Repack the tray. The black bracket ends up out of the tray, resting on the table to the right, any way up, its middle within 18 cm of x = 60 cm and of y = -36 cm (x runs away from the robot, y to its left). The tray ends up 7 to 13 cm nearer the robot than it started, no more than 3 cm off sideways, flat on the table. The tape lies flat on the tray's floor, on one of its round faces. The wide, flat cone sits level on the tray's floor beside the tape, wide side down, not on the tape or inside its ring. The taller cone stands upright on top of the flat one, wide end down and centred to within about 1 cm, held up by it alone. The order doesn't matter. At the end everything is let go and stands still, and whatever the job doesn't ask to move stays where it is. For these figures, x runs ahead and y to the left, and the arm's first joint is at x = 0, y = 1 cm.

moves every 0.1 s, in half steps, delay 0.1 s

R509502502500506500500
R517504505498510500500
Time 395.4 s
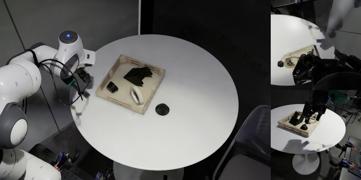C552 R438765467496597523429480568084e406664344

R539508513496524503500
R563512521494534503500
R585514531492546503500
R596518537491552504500
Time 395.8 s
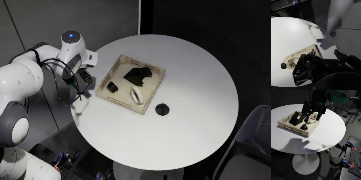C552 R444766468497597523440480577084e408664348

R601520540491554504500
R601522540489554504500
R601522540489556504500
R599520539487556506500
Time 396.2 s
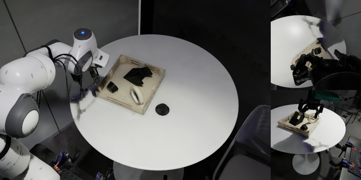C552 R456769472500598520460481590084e413665355

R598520537487556506500
R598518537487556506500
R598518535487556506500
R598518535485556507500
